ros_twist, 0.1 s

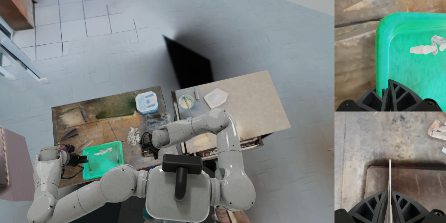R 217 154 15, -11 33 -94, 95 33 0, 4. L 110 514 38, 11 -36 -93, 27 -89 37, 2. Camera -37 48 1327, 36 2 -93, 10 -99 1

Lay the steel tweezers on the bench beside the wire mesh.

right_twist: {linear: {x: 0.000, y: 0.000, z: 0.000}, angular: {x: 0.00, y: 0.00, z: 0.00}}
right_gripper: {position: 0.000}
left_twist: {linear: {x: 0.007, y: 0.005, z: -0.009}, angular: {x: 0.00, y: 0.00, z: 0.00}}
left_gripper: {position: 0.000}
